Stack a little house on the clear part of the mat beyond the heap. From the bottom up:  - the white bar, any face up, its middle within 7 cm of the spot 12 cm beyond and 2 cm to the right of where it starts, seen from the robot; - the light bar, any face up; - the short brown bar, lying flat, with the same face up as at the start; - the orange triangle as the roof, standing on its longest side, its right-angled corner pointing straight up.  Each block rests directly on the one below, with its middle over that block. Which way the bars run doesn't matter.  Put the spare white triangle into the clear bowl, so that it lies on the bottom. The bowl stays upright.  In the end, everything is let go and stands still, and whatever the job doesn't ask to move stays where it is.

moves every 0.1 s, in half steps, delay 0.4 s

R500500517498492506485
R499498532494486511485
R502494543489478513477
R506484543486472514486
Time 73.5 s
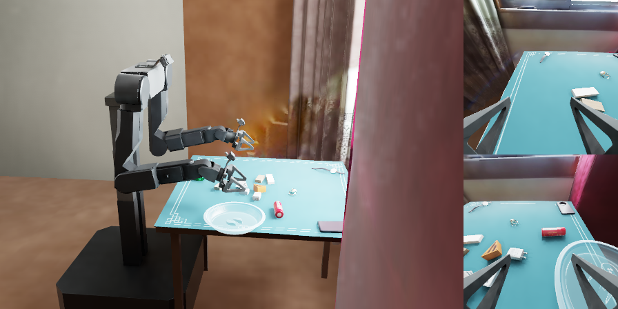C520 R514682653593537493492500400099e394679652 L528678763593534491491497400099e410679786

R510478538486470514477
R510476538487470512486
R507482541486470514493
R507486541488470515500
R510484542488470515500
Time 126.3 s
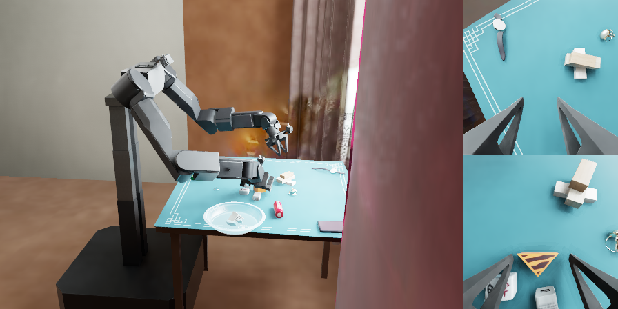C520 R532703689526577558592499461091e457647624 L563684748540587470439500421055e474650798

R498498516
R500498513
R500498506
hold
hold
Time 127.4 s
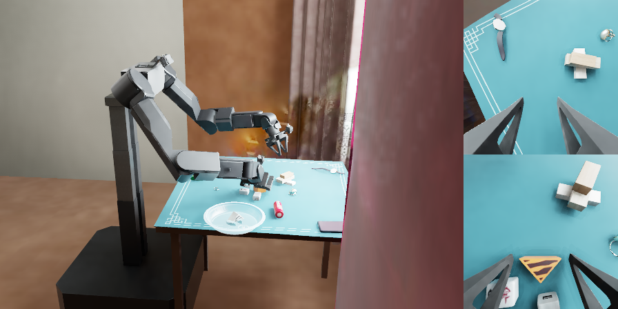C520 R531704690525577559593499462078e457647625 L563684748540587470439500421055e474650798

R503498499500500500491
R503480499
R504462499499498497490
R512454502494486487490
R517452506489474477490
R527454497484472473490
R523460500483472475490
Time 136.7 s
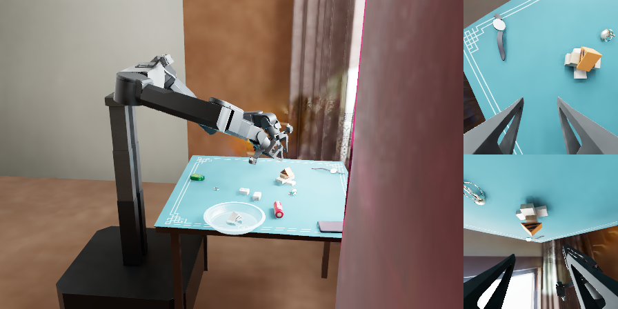C520 R549674711554573542439500579085e487597637 L563684748540587470439500421055e474650798

R490510492
R491510495
R491510495
R493508495
R497504497
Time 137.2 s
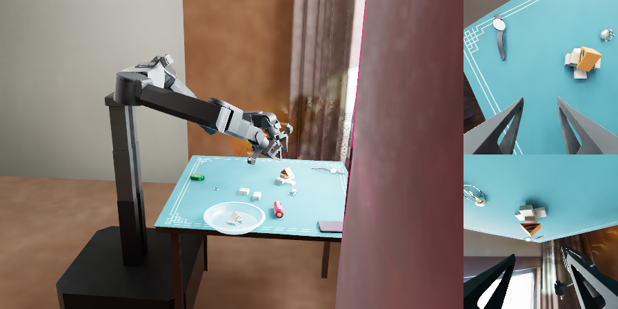C520 R548674710554573542439500579084e487597636 L563684748540587470439500421055e474650798

hold
hold
hold
hold
hold
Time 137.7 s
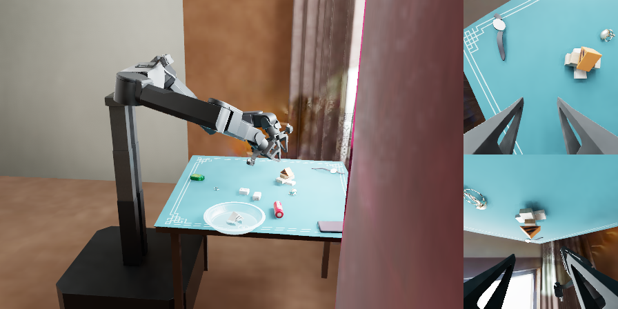C520 R547675710553574541438500579084e487598636 L563684748540587470439500421055e474650798

hold
hold
hold
hold
hold
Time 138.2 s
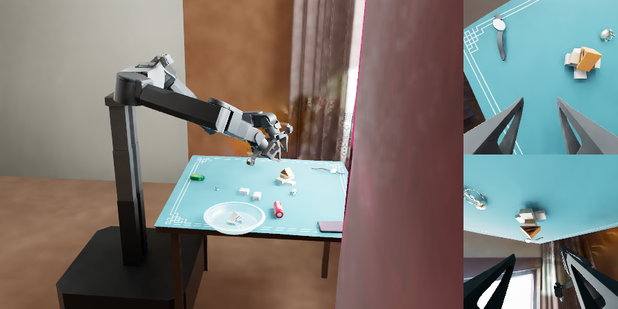C520 R547675710553574541438500579084e487598636 L563684748540587470439500421055e474650798

hold
hold
hold
hold
hold
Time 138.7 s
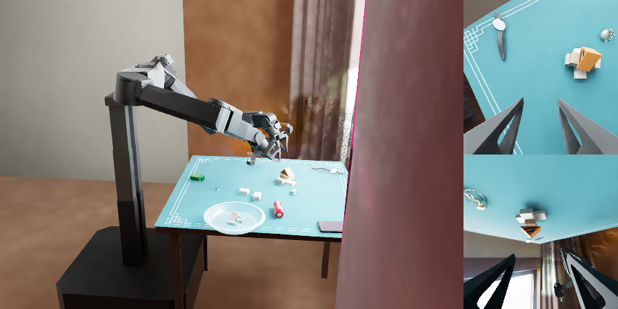C520 R547675710553574541438500579084e487598636 L563684748540587470439500421055e474650798

done
